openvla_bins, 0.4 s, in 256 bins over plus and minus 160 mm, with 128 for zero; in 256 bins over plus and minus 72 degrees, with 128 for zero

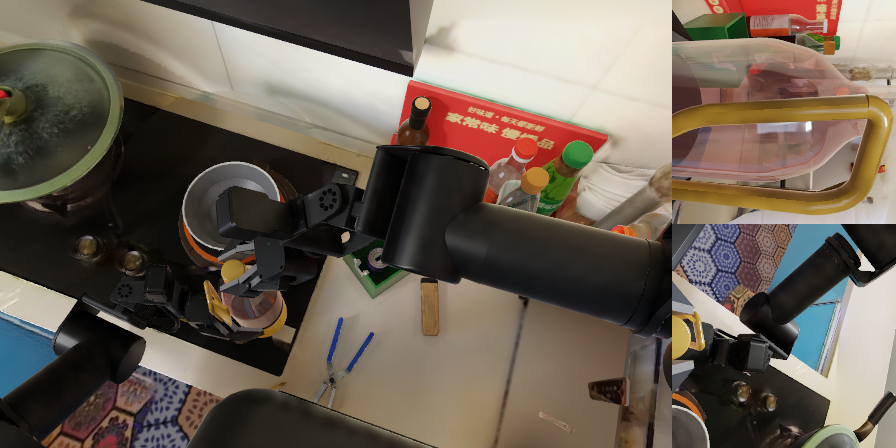R -134 63 640, -75 36 56, -16 -91 38, 34. L -117 132 806, 100 4 2, -3 92 -39, 82. Camera 886, 0 -38 -93

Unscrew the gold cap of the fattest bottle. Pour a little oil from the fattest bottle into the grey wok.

128 120 109 128 128 128 0 128 122 114 128 128 128 98
